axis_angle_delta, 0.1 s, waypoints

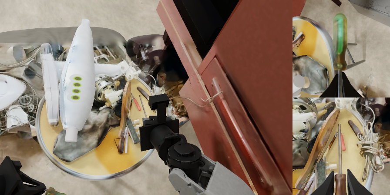R 470 -154 72, 75 -7 -66, -9 -100 0, 18. L 390 139 79, -10 -62 -78, -48 71 -51, 5. Camera 286 34 600, 41 -34 -85, -37 -91 19

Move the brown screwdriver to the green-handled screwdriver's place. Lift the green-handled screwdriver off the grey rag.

right position: 0.1 0.1 0.1; rotation: 0.80 -0.60 -0.11 0.3; gripper: 0.0
left position: 0.2 0.1 0.3; rotation: -0.08 0.62 0.78 1.1; gripper: 0.0
